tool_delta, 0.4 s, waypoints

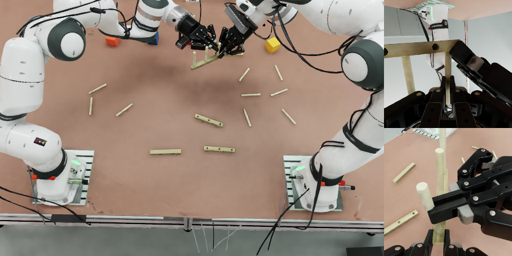R 128 926 736, -62 71 -34, -48 1 88, 17. L 110 880 730, 76 6 -65, 65 -7 75, 8. Camera 1169, 1 91 40, 100 -2 0

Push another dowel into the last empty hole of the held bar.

R496502497500500500483 L505508498501492493492
